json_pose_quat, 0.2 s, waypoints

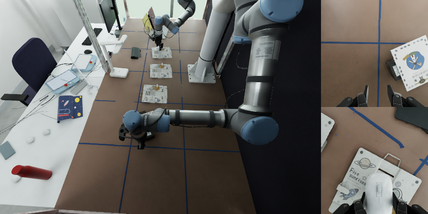R 445 -331 62, 0 1 -100, 57 -82 0, 60. L 488 821 205, -5 -5 -100, -1 -100 5, 48. Camera 375 1096 1008, 2 -55 -84, -100 -3 0
{"right": {"position": [0.445, -0.331, 0.062], "rotation": [0.002, -0.955, -0.296, -0.002], "gripper": 0.060}, "left": {"position": [0.488, 0.821, 0.205], "rotation": [0.027, 0.999, -0.004, -0.024], "gripper": 0.048}}

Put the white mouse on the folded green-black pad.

{"right": {"position": [0.489, -0.326, 0.088], "rotation": [0.025, -0.992, -0.118, -0.023], "gripper": 0.019}, "left": {"position": [0.469, 0.724, 0.194], "rotation": [0.060, 0.998, 0.004, -0.024], "gripper": 0.007}}
